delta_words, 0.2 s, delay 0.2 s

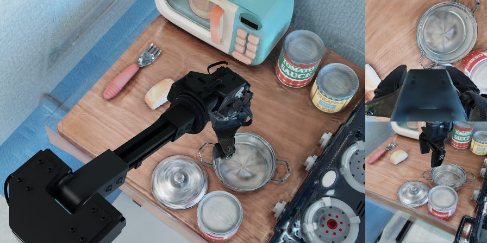R 48 748 310, -3 100 0, 26 1 -97, 51. Camera 835, 0 91 40, 100 0 0

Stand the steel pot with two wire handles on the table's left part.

R right 36 down 14 away 17 cw 12 tipright 1
